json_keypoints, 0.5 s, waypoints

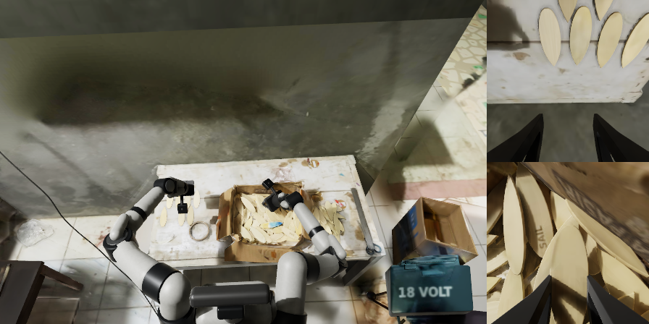R 516 -150 44, 32 51 -80, 63 -75 -22, 29. L 552 224 148, 45 1 -90, -1 100 0, 44. Camera -128 -41 1332, 57 -1 -82, -4 -100 -2
{"right": {"points": [477.2, -210.3, 140.3, 500.4, -131.5, 49.5, 531.1, -167.9, 38.8]}, "left": {"points": [498.9, 223.1, 255.8, 552.1, 255.8, 148.5, 552.7, 192.3, 148.2]}}

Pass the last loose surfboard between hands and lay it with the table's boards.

{"right": {"points": [479.5, -208.6, 248.4, 504.7, -130.8, 157.8, 533.2, -164.3, 148.1]}, "left": {"points": [499.1, 223.3, 255.9, 552.3, 256.3, 148.6, 552.9, 192.2, 148.3]}}
